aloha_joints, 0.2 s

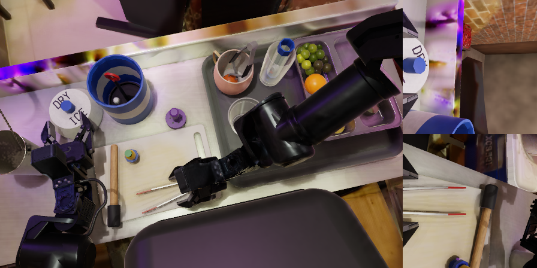R joints 100 -153 -44 -116 -57 5 -8, 205 58 30, -10 72 -69, 99 13 0, 54. L joints 32 25 -6 -120 23 8 22, 404 278 95, 96 9 -26, 9 -100 0, 68. Camera 152 15 821, 22 -4 -98, -20 -98 0
[0.559, 0.433, -0.100, -2.100, 0.397, 0.133, 0.383, 0.64, 1.749, -2.673, -0.770, -2.022, -0.998, 0.091, -0.140, 0.51]

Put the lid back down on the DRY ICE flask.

[0.559, 0.433, -0.100, -2.100, 0.397, 0.133, 0.383, 0.65, 1.736, -2.666, -0.771, -2.040, -1.006, 0.099, -0.141, 0.52]
